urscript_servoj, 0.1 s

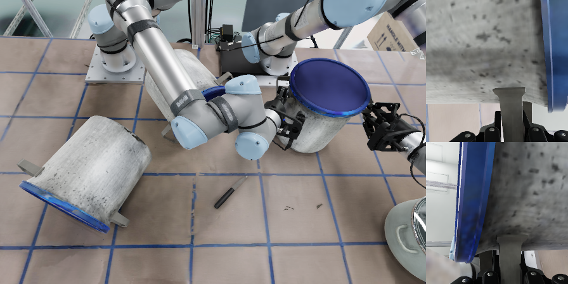R joints 123 -42 57 -55 -30 -61, 356 290 208, -79 52 -32, 34 -6 -94, 21. L joints -59 -129 -69 -141 109 103, 399 556 209, -93 -19 -32, -34 6 94, 23. Camera 867 4 795, -49 6 -87, 2 100 6
servoj([2.1520, -0.7407, 1.0000, -0.9523, -0.5250, -1.0687]) # right
rq_move(195) # right
servoj([-1.0216, -2.2560, -1.2085, -2.4635, 1.9025, 1.8053]) # left
rq_move(189) # left

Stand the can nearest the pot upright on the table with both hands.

servoj([2.1498, -0.7334, 0.9966, -0.9518, -0.5290, -1.0727]) # right
rq_move(255) # right
servoj([-1.0261, -2.2637, -1.2032, -2.4618, 1.8972, 1.8047]) # left
rq_move(254) # left
